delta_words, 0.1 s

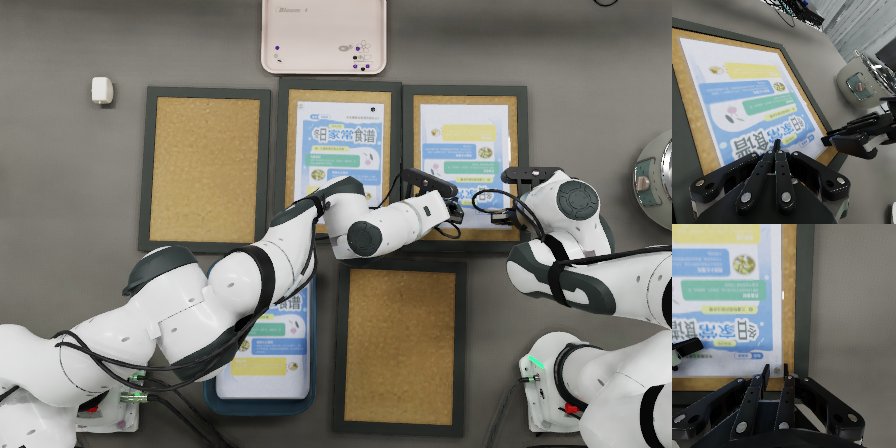R 409 1221 121, 1 100 0, 100 -1 0, 26. L 280 1224 164, 65 70 30, 75 -50 -43, 0. Camera 1267, 0 100 9, 100 0 0

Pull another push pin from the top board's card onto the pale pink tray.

R left 1 down 2 near 2 tipaway 0 close 1 L left 2 down 7 near 1 tipaway 0 close 1
